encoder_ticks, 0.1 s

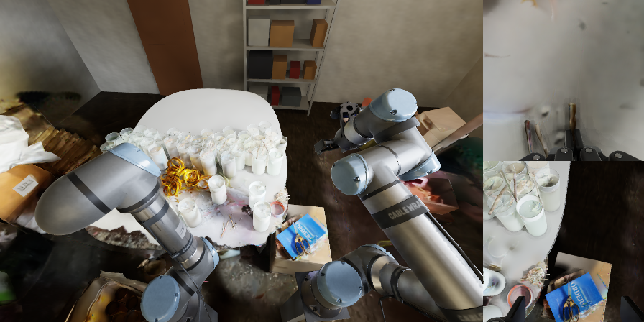R joints -71 -54 -112 -78 82 15, 376 -329 419, 45 1 -89, 2 -100 0, 88. L joints -42 -111 -117 -42 90 127, 443 561 15, 0 -1 -100, -98 -18 0, 5. Camera -109 21 925, 68 -3 -73, -7 -100 -2
1235,1431,773,1161,2981,2222,88,1565,787,712,1570,3071,3496,5

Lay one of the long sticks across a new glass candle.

1235,1431,773,1161,2981,2222,88,1565,794,717,1558,3071,3496,0
